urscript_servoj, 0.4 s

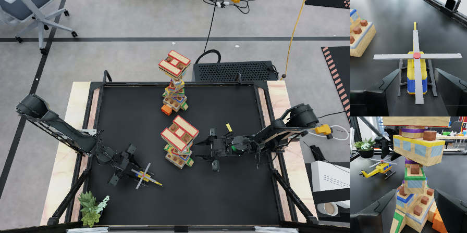R joints 15 96 16 69 14 3, -52 -82 105, 1 98 -18, 100 -1 0, 46. L joints -29 66 8 27 -4 -2, -138 194 60, -37 -78 -51, -90 43 0, 42. Camera -295 17 1010, 41 0 -91, 0 -100 0
servoj([0.2605, 1.6701, 0.2714, 1.2096, 0.2517, 0.0442]) # right
rq_move(110) # right
servoj([-0.5121, 1.1542, 0.1359, 0.4780, -0.0744, -0.0368]) # left
rq_move(120) # left

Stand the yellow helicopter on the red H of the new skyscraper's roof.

rq_move(108) # right
servoj([-0.5003, 1.3790, 0.1260, 0.7104, -0.0582, -0.0333]) # left
rq_move(117) # left
